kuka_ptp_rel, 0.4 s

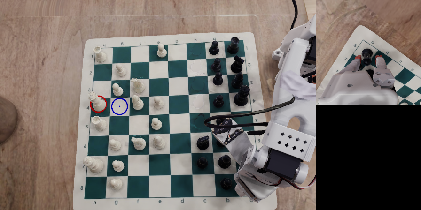R joints -66 21 -1 70 -29, 102 208 34, 2 -1 -100, 83 56 1, 26. Camera 201 262 558, 8 -35 -93, -100 3 -10

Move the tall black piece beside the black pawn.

PTP_REL {A1 0.23, A2 -0.04, A3 0.93, A4 -0.58, A5 0.41}
GRIP(29.4)
